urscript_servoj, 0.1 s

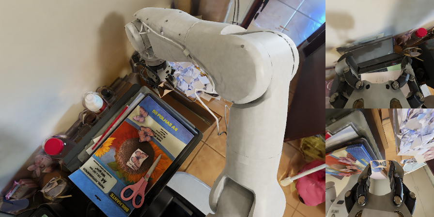R joints -119 60 87 -84 69 10 73, 357 -407 251, -29 8 -95, -29 -96 0, 51. L joints 82 -49 -110 -126 36 -2 -74, 453 342 314, 78 -21 -59, -27 -96 -1, 120. Camera 170 -177 946, 19 -23 -95, -77 -64 0
servoj([-2.0755, 1.0466, 1.5183, -1.4709, 1.1969, 0.1827, 1.2801]) # right
rq_move(147) # right
servoj([1.4357, -0.8612, -1.9159, -2.2032, 0.6226, -0.0436, -1.2916]) # left
rq_move(0) # left

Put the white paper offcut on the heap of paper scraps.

servoj([-2.1236, 0.9709, 1.4569, -1.3106, 1.1378, 0.0590, 1.3490]) # right
rq_move(156) # right
